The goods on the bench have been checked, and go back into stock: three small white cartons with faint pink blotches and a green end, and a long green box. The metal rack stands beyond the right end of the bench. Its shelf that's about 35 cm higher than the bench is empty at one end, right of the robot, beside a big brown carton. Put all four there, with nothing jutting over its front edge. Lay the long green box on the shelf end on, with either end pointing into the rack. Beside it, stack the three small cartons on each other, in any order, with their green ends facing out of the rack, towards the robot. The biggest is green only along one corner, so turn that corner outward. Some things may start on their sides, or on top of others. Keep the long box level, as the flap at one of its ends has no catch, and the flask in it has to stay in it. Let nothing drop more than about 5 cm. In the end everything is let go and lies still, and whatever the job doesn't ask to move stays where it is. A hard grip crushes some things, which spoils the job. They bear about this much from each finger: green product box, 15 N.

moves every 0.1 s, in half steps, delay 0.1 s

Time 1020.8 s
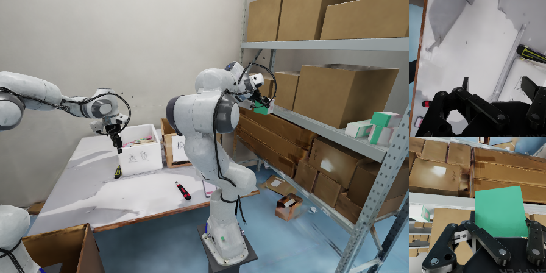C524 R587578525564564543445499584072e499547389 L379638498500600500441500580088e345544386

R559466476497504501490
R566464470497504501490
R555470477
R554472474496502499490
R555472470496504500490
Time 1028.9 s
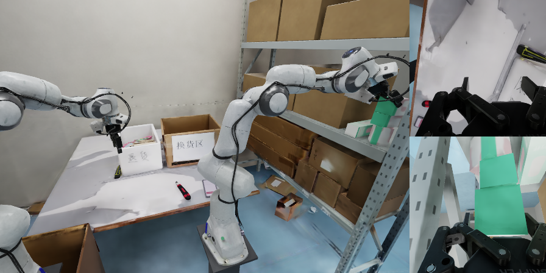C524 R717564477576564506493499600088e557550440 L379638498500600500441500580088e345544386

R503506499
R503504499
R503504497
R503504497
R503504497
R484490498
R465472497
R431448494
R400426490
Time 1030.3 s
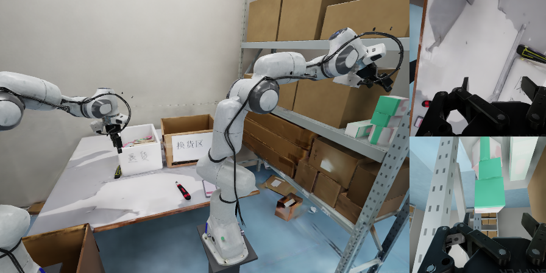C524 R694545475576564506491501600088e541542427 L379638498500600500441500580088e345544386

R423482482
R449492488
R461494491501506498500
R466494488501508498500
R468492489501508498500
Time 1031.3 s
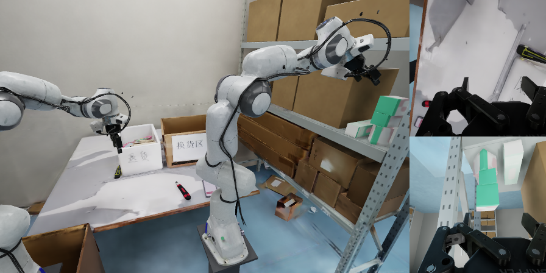C524 R680540473575565508490500600088e531539416 L379638498500600500441500580088e345544386

R478496489501508498500
R485498490501508498500
R489500489501508498500
R492502488501508498500
R494502489501508498500
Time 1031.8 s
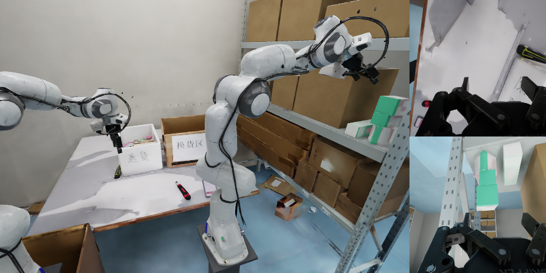C524 R678539472575565507490500600088e530539415 L379638498500600500441500580088e345544386

R494502489501508498500
R494500493503506499500
R496500494
R498500495
R500500496
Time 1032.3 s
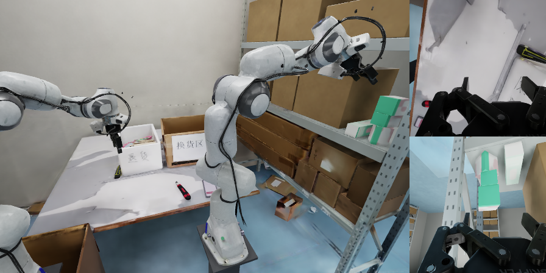C524 R677539472576565505493500600088e529539414 L379638498500600500441500580088e345544386

hold
hold
hold
hold
hold
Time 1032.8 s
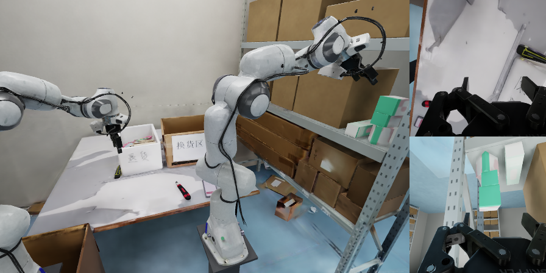C524 R677539471576565505494499600088e529539413 L379638498500600500441500580088e345544386

hold
hold
hold
hold
hold
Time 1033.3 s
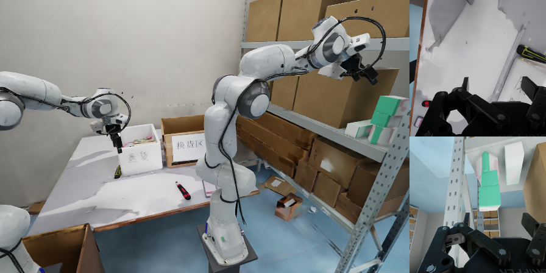C524 R677539471576565505493499600088e529539413 L379638498500600500441500580088e345544386

hold
hold
hold
hold
hold
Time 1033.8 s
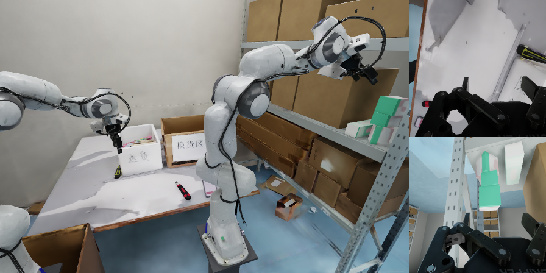C524 R677539471576565505493499600088e529539413 L379638498500600500441500580088e345544386

done
